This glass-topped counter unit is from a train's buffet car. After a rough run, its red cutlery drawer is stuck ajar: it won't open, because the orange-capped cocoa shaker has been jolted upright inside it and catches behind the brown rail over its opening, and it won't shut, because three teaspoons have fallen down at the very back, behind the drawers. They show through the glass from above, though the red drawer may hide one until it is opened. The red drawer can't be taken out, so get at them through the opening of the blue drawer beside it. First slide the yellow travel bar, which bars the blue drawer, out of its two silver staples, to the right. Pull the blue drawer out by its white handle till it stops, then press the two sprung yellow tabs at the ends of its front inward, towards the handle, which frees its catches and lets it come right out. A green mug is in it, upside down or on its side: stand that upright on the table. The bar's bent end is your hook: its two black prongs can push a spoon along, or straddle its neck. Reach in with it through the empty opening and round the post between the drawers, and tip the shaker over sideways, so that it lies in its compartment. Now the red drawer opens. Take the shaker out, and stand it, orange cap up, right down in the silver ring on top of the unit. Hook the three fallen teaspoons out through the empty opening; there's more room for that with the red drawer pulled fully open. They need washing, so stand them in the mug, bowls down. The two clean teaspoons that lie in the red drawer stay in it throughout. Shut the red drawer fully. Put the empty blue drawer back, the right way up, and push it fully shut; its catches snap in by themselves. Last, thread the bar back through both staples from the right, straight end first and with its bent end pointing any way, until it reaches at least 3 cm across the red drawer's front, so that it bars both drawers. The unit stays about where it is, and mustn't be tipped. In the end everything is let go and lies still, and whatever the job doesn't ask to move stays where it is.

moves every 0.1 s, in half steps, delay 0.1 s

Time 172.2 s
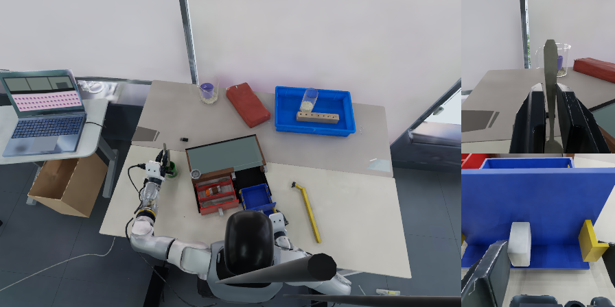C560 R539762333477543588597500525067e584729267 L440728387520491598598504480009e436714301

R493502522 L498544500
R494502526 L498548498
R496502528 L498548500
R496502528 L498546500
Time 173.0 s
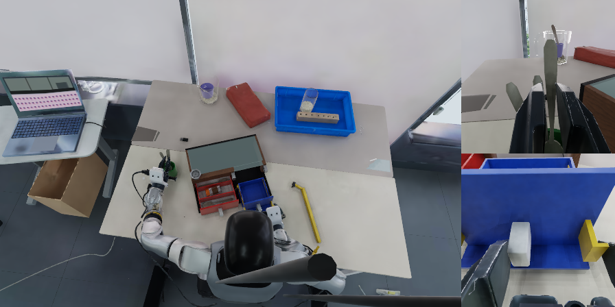C560 R537762340477542588597499525067e582733273 L441741386520491598598505480009e440724304

R497502522
R497502520
R497500520
R497502520
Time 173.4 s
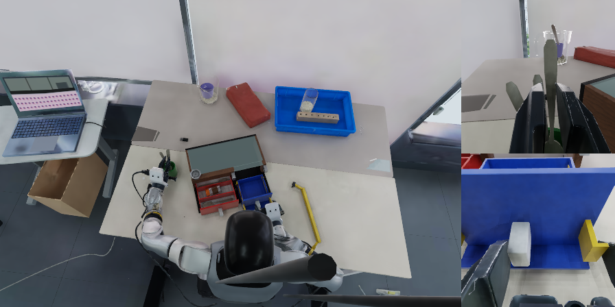C560 R536762344477542588597499525067e581735275 L441741387520491598598505480009e441724304

R497500516
R499502510
R500500506
R500500506
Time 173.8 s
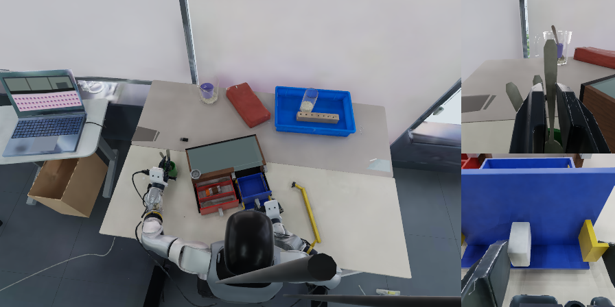C560 R535762345477542588597500525067e580735277 L441741387520491598598505480009e441724304

R500500506
R500500506
R502500504
hold
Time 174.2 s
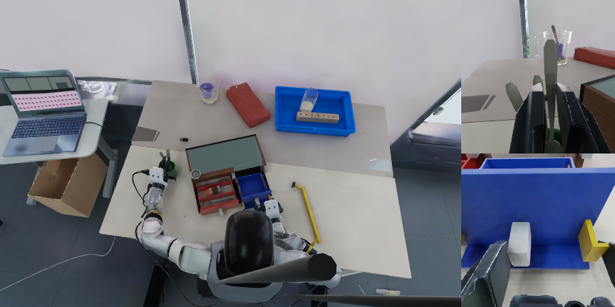C560 R535762346477542588597500525067e580735277 L441741387520491598598505480009e441724304

hold
hold
R499500514 L500500500500500500515
R496500526 L500500500500500500515
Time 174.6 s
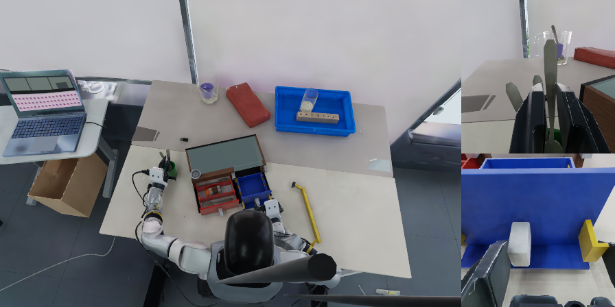C560 R535762346477543588597500525067e580736278 L441741387520491598598505480010e441724304

R492500535 L500500500500500500512
R494500534502502500490
R494500534 L499490476
R494500536 L495480454498502500500
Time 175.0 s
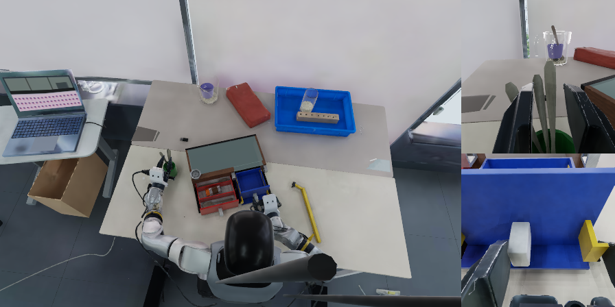C560 R534762352478542588597500525067e578737282 L440740386520491598598505481023e440723303

R492500539 L527472452498516506500
R492500541 L566468468501530510500
R496500528 L561480482500526508500
R496498530 L561488486499528510500
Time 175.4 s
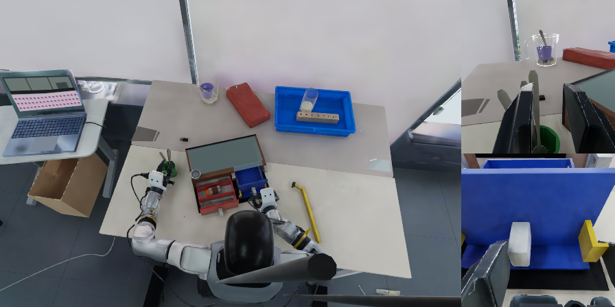C560 R532762358478542588597500525067e576739287 L445736380529492595596508472023e435717299

R494498534 L572486490499532512500
R496498530 L562488492499528512500
R496498532 L566490492499530514500
R494498538 L572490492501532514500
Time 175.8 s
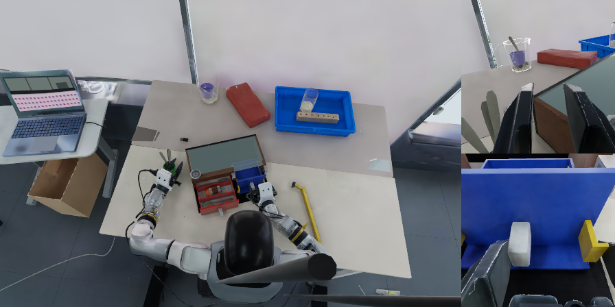C560 R531762363478542588597500525067e573739292 L456733378544494589589513457023e435714299

R496498534 L560490492501528514500
R496498532 L563492488499530514500
R496498532 L569490488501534516500
R498498528 L560492490501528512500e502500506
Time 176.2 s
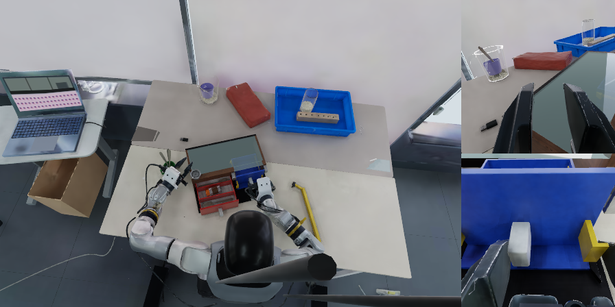C560 R529762369478542588597500525067e571739296 L469730377563497578577522439023e435712301

R497498524 L557496487501528514500
R497496524 L567492484501534516500
R499496520 L575492480503540520500
R501498512 L575498474503540522500
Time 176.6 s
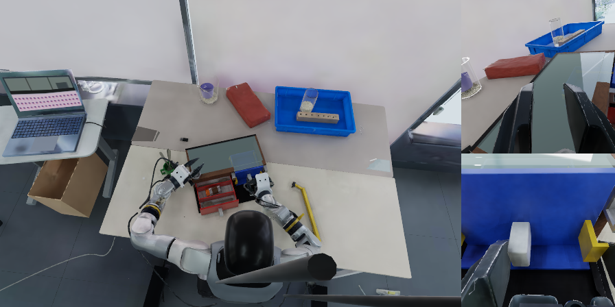C560 R529762373478542588597500525067e569739299 L478729375575502567563528428023e436712303

R502498506 L570508468501540524500
R502496504 L566514466501542524500
R502496504 L562518464501540524500
R502496504 L556520463504540526500
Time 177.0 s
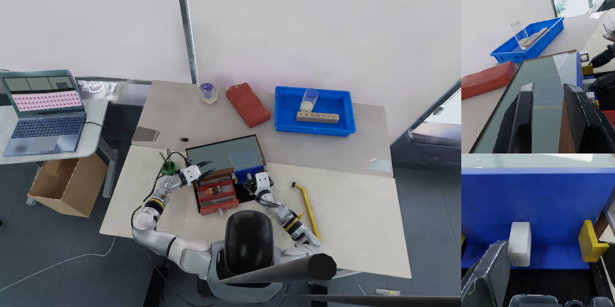C560 R528762373477542588597501525067e569739299 L491729369588511546540537416023e437711307

R502496504 L552520463504538528500
R502496504 L554520461506540526500
R502496504 L548522461506538526500
R502496504 L546522461508538526500
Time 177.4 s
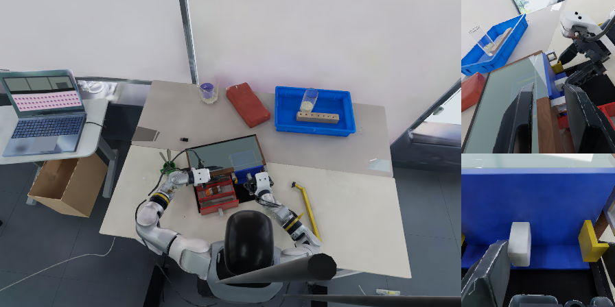C560 R528762373477542588597501525067e569739299 L500732363594524526513544411023e439710310

R502496504 L534522466508536530500
R502496504 L526522468506534532500
R502496504 L514526473506532532500
R502496504 L508528473506532532500e515502519
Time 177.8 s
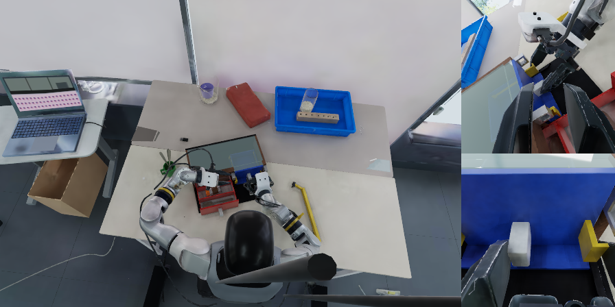C560 R528762373477542588597501525067e569739300 L505736357591540507485548413023e442709314

R502496504 L505526476508532534500
R502496504 L501520480512532533500
R502496504 L499518482514530533500
R502496504 L497522482512530533500
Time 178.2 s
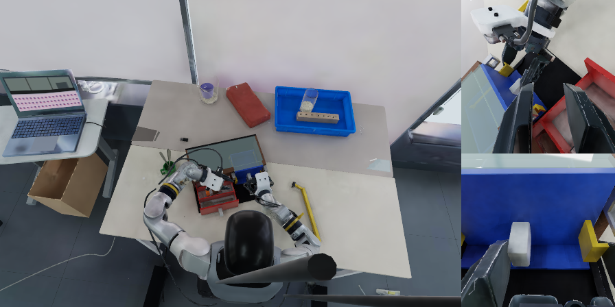C560 R528762373477542588597501525067e569739300 L505741352580559491457546423023e445708318

R502496504 L493524484512530533500
R502496504 L493524486514530533500
R502496504 L485526491514528533500
R502496504 L484524493516528535500
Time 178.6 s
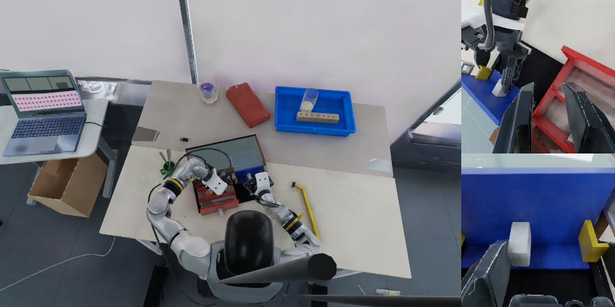C560 R528762373477542588597501525067e569739300 L503746349564575483435540436023e448707321

R502496504 L480524499516526535500
R502496504 L476522503516524537500
R502496504 L471522510516522537500
R502496504 L467522516516522539500
